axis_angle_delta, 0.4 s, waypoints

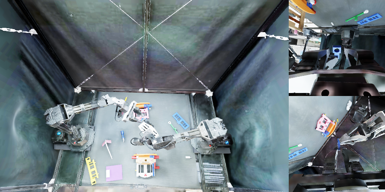R 66 -15 270, 78 24 -58, 32 65 70, 7. L 80 11 252, -36 -80 -49, 93 -34 -13, 36. Camera -262 9 1215, 47 -1 -88, 2 -100 2

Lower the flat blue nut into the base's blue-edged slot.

right position: -0.8 0.2 0.1; rotation: -0.66 -0.45 0.60 6.0; gripper: 0.0
left position: 1.3 3.1 1.7; rotation: -0.01 -0.98 -0.18 1.0; gripper: 3.6
